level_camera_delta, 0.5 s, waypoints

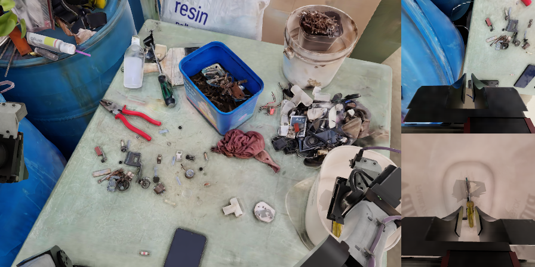R 344 776 210, 18 89 42, 95 -4 -32, 31. L -389 634 259, 5 91 41, 99 0 -11, 13. Camera 815, 0 87 49, 100 0 0

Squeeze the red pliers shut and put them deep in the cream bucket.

R505489507504499498501 L500500500500500500499
